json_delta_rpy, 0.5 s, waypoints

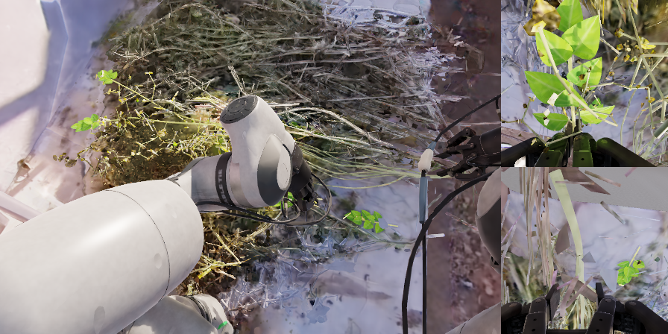R 506 -338 160, -7 56 -82, -99 -12 0, 45. L 333 -22 216, -2 -40 -92, 99 13 -8, 5. Camera 65 -4 915, 42 19 -89, 22 -97 -11

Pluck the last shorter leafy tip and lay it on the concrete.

{"right": {"position": {"x": 1.5, "y": -17.2, "z": 72.3}, "rotation": {"roll": 0.0, "pitch": 0.1, "yaw": 0.4}, "grip": 0.88}, "left": {"position": {"x": -38.2, "y": -129.9, "z": -22.9}, "rotation": {"roll": 0.0, "pitch": 0.0, "yaw": 0.4}}}
